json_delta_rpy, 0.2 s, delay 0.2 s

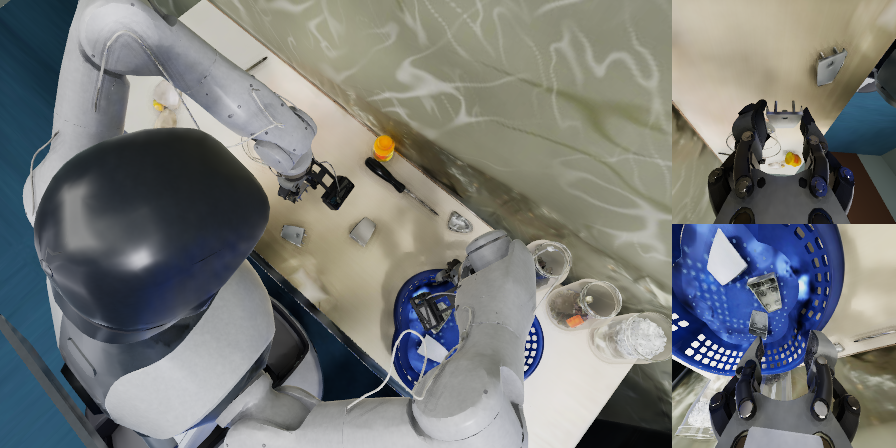R 416 -281 103, -7 3 -100, 30 96 1, 58. L 328 112 98, 1 -3 -100, -97 -23 0, 43. Camera 125 -229 1137, 19 21 -96, 73 -68 0

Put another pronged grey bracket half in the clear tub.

{"right": {"position": {"x": -3.2, "y": 20.6, "z": -0.7}, "rotation": {"roll": -0.1, "pitch": -0.5, "yaw": 2.2}, "grip": 0.49}, "left": {"position": {"x": 2.8, "y": 19.2, "z": 2.1}, "rotation": {"roll": -0.2, "pitch": 0.0, "yaw": 1.0}, "grip": 0.00}}
